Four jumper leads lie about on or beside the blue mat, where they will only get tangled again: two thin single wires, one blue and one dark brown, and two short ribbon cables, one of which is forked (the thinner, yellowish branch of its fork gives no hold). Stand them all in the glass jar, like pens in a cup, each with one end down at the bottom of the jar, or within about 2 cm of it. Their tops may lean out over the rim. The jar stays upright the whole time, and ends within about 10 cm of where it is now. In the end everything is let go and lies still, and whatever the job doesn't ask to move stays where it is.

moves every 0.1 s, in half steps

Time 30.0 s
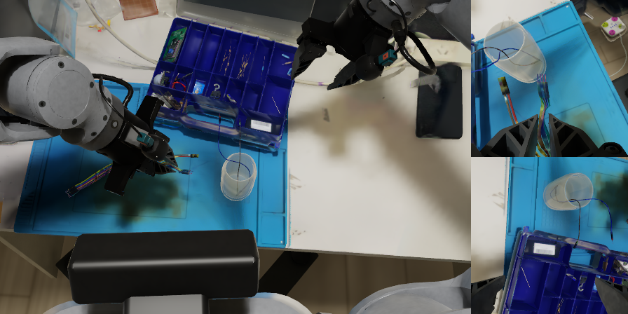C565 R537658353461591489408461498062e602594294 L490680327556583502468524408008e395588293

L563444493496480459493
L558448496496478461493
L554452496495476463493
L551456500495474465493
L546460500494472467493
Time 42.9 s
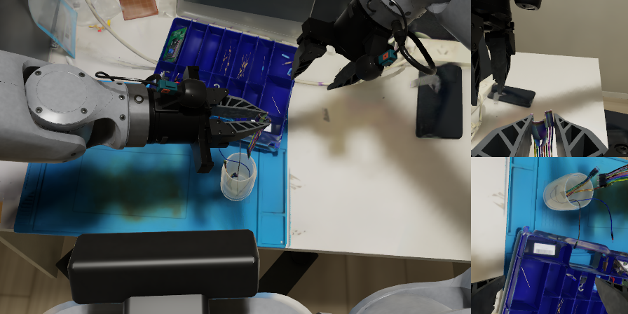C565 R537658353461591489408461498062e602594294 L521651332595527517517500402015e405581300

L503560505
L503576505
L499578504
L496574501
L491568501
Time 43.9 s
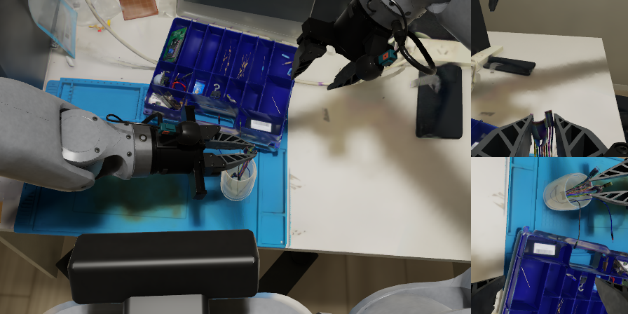C565 R537658353461591489408461498062e602594294 L519678333595527517517500401015e414595311

L497512501
L497506501
hold
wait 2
L500500500500500500514
L500500500500500500513
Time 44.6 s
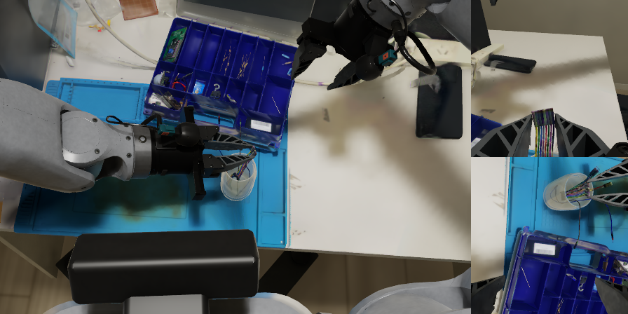C565 R537658353461591489408461498062e602594294 L519679333595527517517500402021e414596311

L500500500500500500510
hold
hold
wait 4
L490478499
L480458496
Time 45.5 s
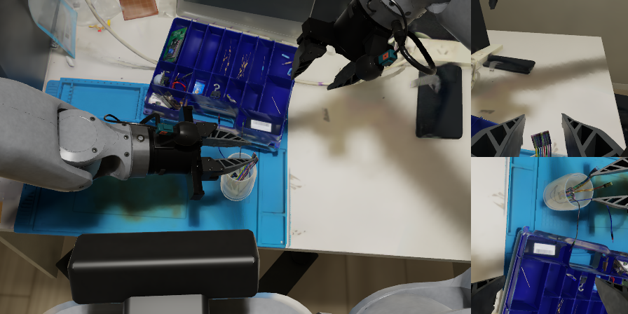C565 R537658353461591489408461498062e602594294 L518677333595528516517500401026e413594310

L447448494500500500510
L420450489500500500510
L420460493502496501512
L435468494503496499507
L456478494501498498506
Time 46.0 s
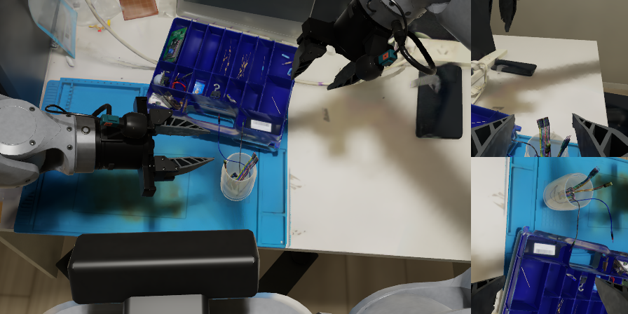C565 R537658353461591489408461498062e602594294 L501667330595528516517500401042e401585298

L469486498e467498466
L486490498e480504479
L496494501
L500496500
hold
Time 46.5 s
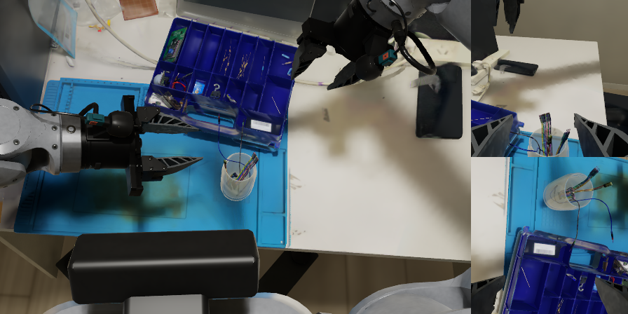C565 R537658353461591489408461498062e602594294 L498666330595527517518500402044e397585294

hold
hold
hold
hold
hold
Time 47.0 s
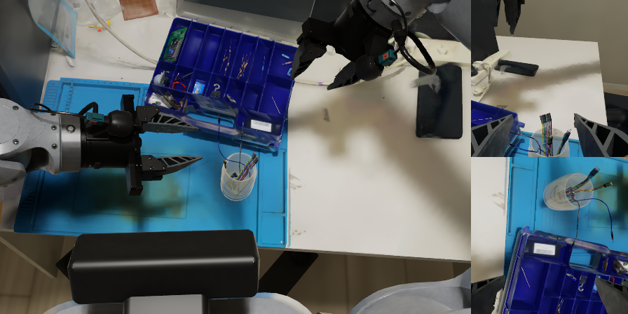C565 R537658353461591489408461498062e602594294 L498666330595527517518500402044e397585294

hold
hold
hold
hold
hold
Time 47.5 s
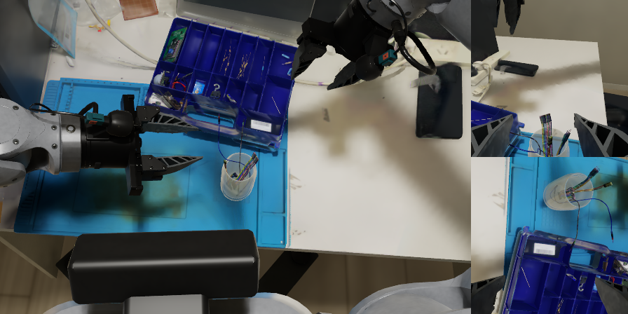C565 R537658353461591489408461498062e602594294 L498666330595527517518500402044e397585294

hold
hold
hold
hold
hold
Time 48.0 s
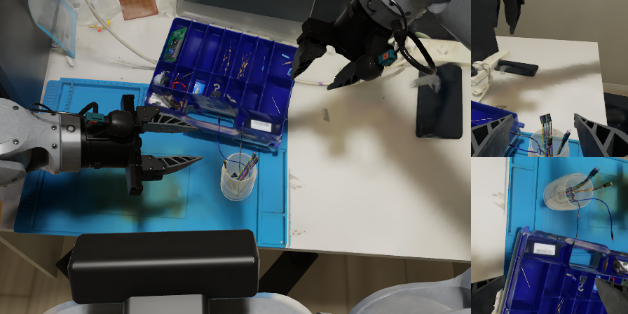C565 R537658353461591489408461498062e602594294 L498666330595527517518500402044e397585294

done
